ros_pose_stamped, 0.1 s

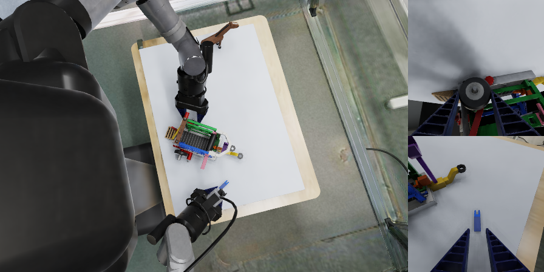R 256 -104 35, 64 38 -67, 51 -86 -1, 28. L 220 174 38, -12 -49 -87, 84 -52 18, 52. Camera 211 -50 995, 4 16 -99, 97 -24 0
right_pose: {position: {x: 0.2556, y: -0.1037, z: 0.0352}, orientation: {x: -0.881, y: -0.240, z: -0.392, w: 0.110}}
right_gripper: {position: 0.0284}
left_pose: {position: {x: 0.2198, y: 0.1744, z: 0.0380}, orientation: {x: 0.854, y: 0.452, z: -0.171, w: 0.195}}
left_gripper: {position: 0.0515}

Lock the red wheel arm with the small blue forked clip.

right_pose: {position: {x: 0.2576, y: -0.1024, z: 0.0308}, orientation: {x: -0.881, y: -0.240, z: -0.393, w: 0.111}}
right_gripper: {position: 0.0290}
left_pose: {position: {x: 0.2199, y: 0.1746, z: 0.0380}, orientation: {x: 0.854, y: 0.451, z: -0.172, w: 0.195}}
left_gripper: {position: 0.0111}
